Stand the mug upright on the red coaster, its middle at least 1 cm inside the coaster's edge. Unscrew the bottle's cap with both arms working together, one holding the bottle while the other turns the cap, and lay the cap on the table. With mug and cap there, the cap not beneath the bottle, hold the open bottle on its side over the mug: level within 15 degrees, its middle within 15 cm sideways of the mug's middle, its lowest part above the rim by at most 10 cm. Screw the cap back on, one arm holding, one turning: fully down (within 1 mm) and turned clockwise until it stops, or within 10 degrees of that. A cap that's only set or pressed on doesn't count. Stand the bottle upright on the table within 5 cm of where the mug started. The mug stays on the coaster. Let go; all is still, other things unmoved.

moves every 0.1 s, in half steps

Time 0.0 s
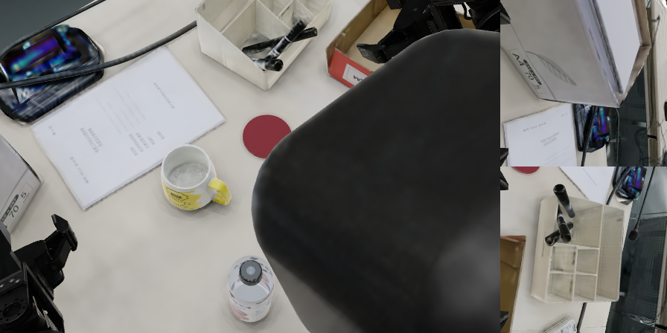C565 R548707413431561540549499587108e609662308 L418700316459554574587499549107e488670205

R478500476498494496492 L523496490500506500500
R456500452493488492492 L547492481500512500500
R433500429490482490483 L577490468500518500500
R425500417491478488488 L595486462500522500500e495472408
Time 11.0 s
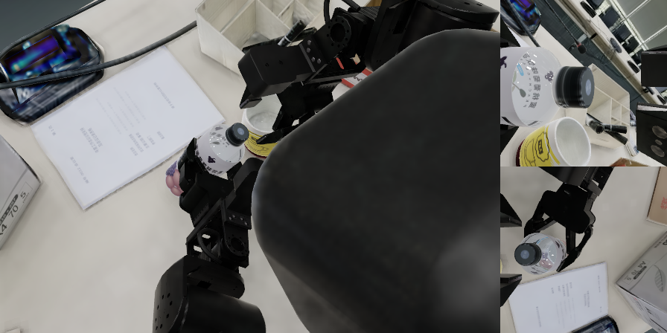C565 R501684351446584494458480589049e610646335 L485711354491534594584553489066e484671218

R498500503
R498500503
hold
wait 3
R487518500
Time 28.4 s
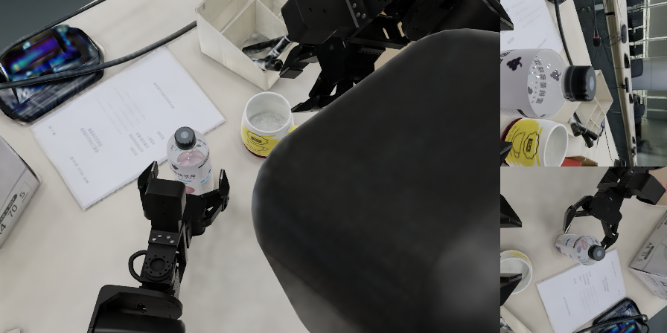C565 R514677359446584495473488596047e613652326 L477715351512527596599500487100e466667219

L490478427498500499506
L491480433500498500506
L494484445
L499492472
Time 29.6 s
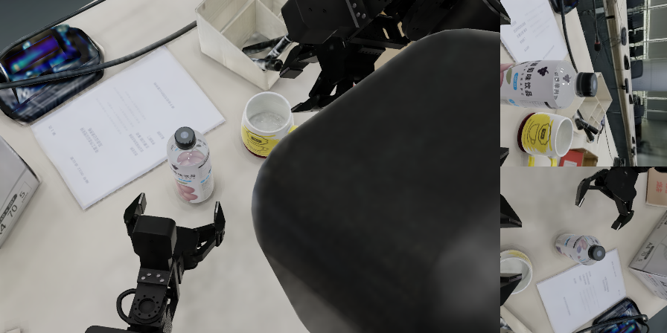C565 R514677359446584495473488596047e613652326 L475711337512527596599500488107e462664204

hold
hold
hold
hold
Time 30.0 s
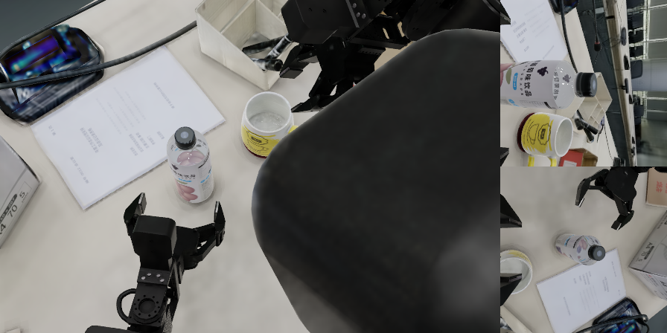C565 R514677359446584495473488596047e613652326 L475711337512527596599500488107e462664204

hold
hold
hold
hold
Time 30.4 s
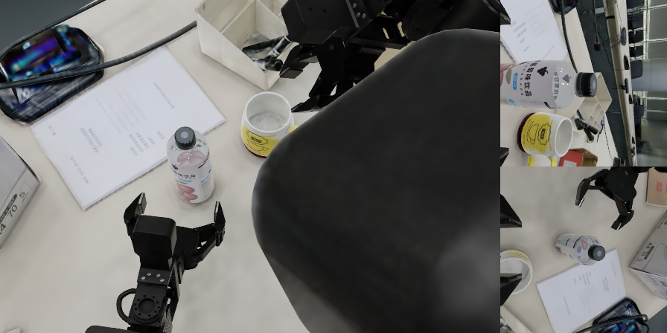C565 R514677359446584495473488596047e613652326 L475711337512527596599500488107e462664204

done
